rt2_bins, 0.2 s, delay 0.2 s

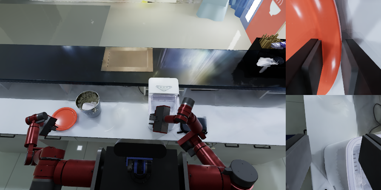R 336 -50 357, 35 46 -81, 93 -12 34, 46. L 379 732 27, 20 -9 -97, -89 39 -22, 18. Camera -92 -16 1285, 55 3 -84, 4 -100 -1

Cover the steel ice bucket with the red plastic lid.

0 128 128 128 128 128 128 108 129 128 151 128 128 128 255
